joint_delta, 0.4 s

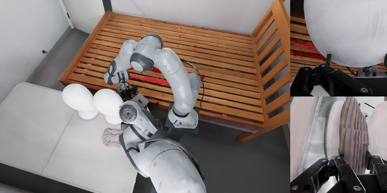R joints -9 39 -6 -120 37 88 -79, 331 -231 262, -59 75 -29, -18 23 96, 35. L joints -43 -14 -16 -146 -34 160 45, 287 -166 482, 15 -49 -86, 96 28 0, 87. Camera 117 213 1290, 13 -50 -86, -97 -26 0

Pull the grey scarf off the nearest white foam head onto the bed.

R446486467522500473507465 L499504501496497504505499
